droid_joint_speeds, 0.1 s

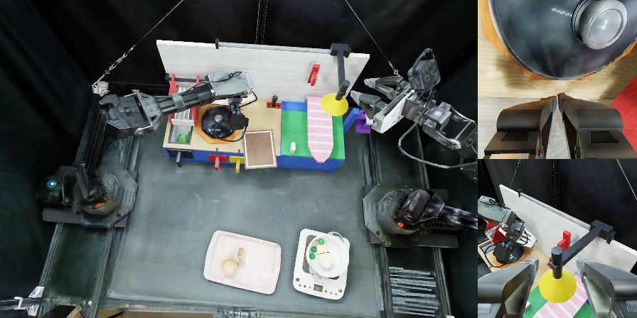R joints -35 -49 32 -17 36 20, 197 -235 416, 68 67 -31, 70 -71 -1, 40. L joints 31 33 -22 26 90 101, 330 114 138, 30 37 -88, -33 91 27, 0. Camera -230 26 990, 38 1 -93, 6 -100 1

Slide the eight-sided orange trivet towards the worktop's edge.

[-0.01, 0.01, -0.03, 0.03, 0.04, -0.03, 0.35, 0.04, 0.01, 0.13, 0.01, -0.14, -0.02, 0.99]
